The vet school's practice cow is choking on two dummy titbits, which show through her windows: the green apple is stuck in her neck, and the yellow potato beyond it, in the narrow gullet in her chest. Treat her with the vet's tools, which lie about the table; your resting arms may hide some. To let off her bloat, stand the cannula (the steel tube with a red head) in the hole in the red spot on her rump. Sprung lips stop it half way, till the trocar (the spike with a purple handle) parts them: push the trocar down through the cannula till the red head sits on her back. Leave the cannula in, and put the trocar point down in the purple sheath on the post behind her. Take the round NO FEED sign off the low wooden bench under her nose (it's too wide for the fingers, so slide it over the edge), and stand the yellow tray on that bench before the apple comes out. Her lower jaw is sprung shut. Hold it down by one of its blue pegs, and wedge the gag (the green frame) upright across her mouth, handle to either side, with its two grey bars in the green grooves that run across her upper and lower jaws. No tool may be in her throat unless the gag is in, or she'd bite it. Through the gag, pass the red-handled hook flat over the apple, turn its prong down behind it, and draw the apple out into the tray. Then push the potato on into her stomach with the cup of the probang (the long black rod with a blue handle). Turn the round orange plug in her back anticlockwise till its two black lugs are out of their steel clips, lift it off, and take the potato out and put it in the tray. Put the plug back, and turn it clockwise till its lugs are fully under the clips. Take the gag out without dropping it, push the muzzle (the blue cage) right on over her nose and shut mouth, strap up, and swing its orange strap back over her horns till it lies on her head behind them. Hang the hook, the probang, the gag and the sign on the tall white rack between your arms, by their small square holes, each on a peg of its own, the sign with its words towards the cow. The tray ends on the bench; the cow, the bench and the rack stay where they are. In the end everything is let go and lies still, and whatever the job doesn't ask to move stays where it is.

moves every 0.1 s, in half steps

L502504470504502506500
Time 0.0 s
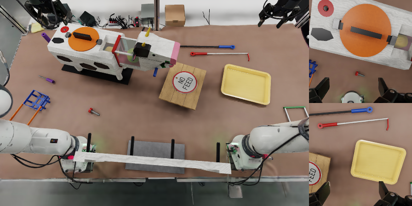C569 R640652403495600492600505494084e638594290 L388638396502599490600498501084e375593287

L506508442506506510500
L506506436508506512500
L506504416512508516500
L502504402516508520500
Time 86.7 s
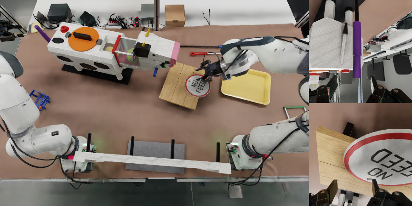C569 R568729384430571508505517402061e630597300 L309671426582543539458499591059e342624328

R542496546532458520500
R546496540534460520500
R548494530536460520500
R552496524538462520500
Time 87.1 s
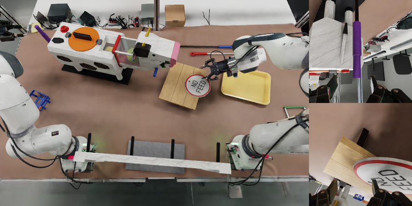C569 R576728386421561506520535409061e635599304 L309671426582543539458499591059e342624328

R554496516538464520493
R556500510540466518493
R556502502542470518483
R556506496544472518489
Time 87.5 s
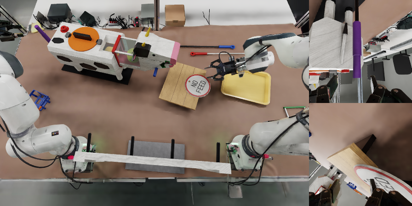C569 R584727385414551505528556422050e640600307 L309671426582543539458499591059e342624328

R554510484546474518486
R554514476546478518495
R550516468548482516500
R548518466548484516500
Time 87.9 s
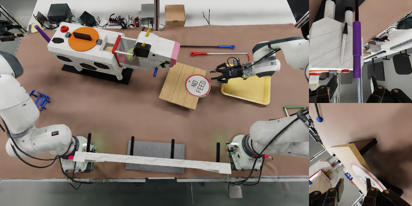C569 R592729380409541507530575441040e645601309 L309671426582543539458499591059e342624328

R544520464550490516500
R540520462550494518500
R534522462550498518500
R532524462552504518500
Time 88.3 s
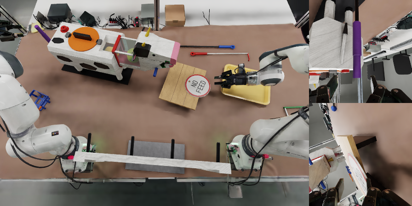C569 R598731372406531512525590463040e650603311 L309671426582543539458499591059e342624328

R526526462552508518500
R524528462550512518500
R516522478536510514500
R500522486532512512500
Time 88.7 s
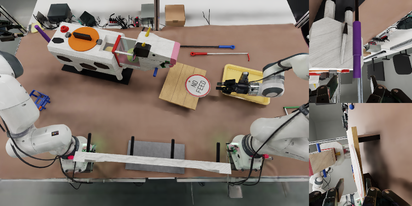C569 R601734364404519521516597485040e657607314 L309671426582543539458499591059e342624328

R486522494528512510500
R480520498524510508500
R478518504516506504500
R478514512510504502500
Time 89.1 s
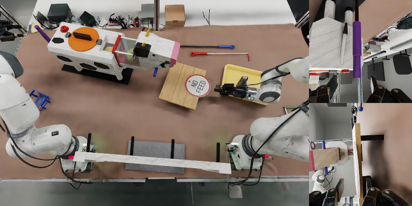C569 R598736362404513526512599494040e659610317 L309671426582543539458499591059e342624328

R480510520504504500500
R478508522
R480510520
R478514518
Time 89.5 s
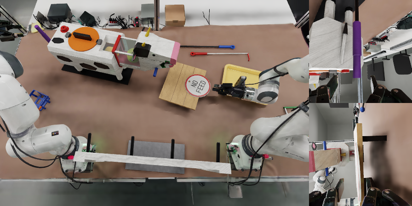C569 R595735363404511527511599496040e659611318 L309671426582543539458499591059e342624328

R478516516
R482518514
R488518512
R492520510
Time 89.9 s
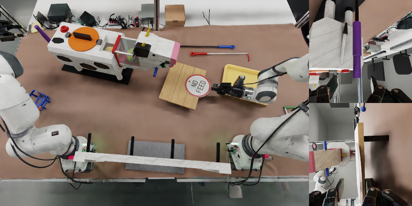C569 R594735364404511527510599496040e659611319 L309671426582543539458499591059e342624328

R494520510
R494520510
R494520510
R494520510
R494516510
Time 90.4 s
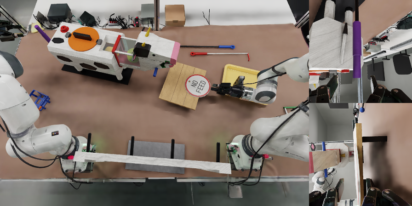C569 R593736364405512528511599496040e658611319 L309671426582543539458499591059e342624328

R496512508
R498506508
R502504510
R504502510
R504502510
R502502510
R502502510
R502502510
R502502510
R502502510
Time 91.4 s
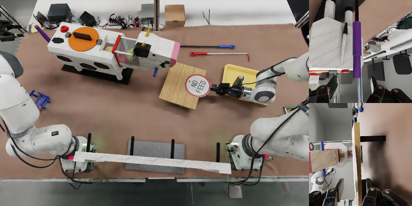C569 R593737364405513528512599496040e658611320 L309671426582543539458499591059e342624328

R502502508
R502502506
hold
hold
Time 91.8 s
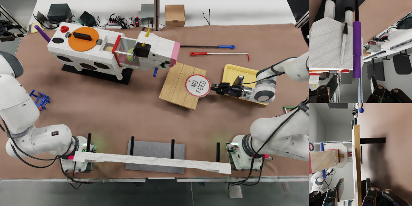C569 R593737365405513528512599496040e658612320 L309671426582543539458499591059e342624328

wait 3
R498500504500490500500
R496500510500480500500
R496500518500464500500
R494502522498452502500
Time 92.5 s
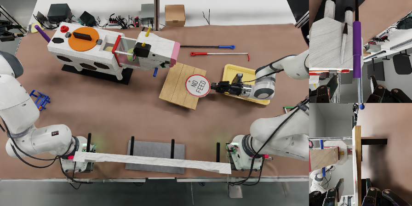C569 R592737367403513520513599498040e658613322 L309671426582543539458499591059e342624328

R496504526498446502500
R496506526498444502500
R498508524496442502500
R500508522496442502500
